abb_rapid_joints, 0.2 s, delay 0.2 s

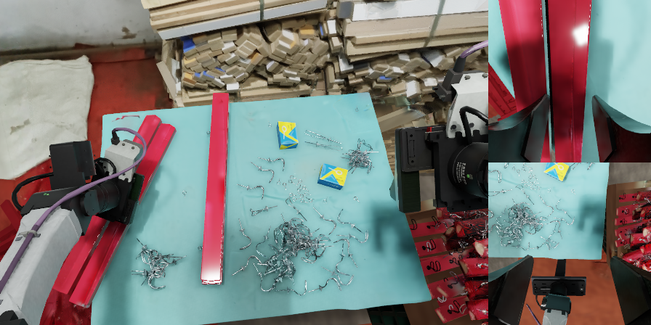R joints -11 85 111 -87 -5 -10, 276 -270 308, 48 0 -88, 1 -100 0, 87. L joints 3 103 65 -28 12 27, 381 234 38, 42 -18 -89, -44 -90 -2, 48. Camera 148 -5 764, 38 -3 -92, -10 -99 -1
T_ROB_R: MoveAbsJ [-10.6,85.1,110.9,-87.1,-5.3,-9.6], vmax, fine, tool0;
T_ROB_R: g_MoveTo 87.0;
T_ROB_L: MoveAbsJ [3.4,102.6,65.0,-28.0,12.1,27.1], vmax, fine, tool0;
T_ROB_L: g_MoveTo 47.6;

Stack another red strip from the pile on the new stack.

T_ROB_L: MoveAbsJ [3.5,105.1,65.5,-28.6,12.3,27.1], vmax, fine, tool0;
